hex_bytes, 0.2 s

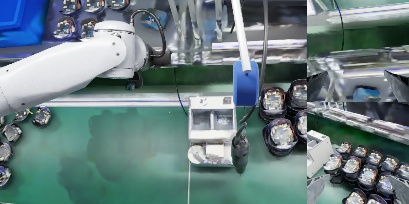R 313 665 75, -34 56 76, 91 -2 42, 82. L -165 679 363, 7 92 39, -99 1 17, 82. Camera 966, -22 92 32, 97 23 0

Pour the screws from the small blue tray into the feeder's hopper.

80080080080080080001C6DE8A183481B769822000
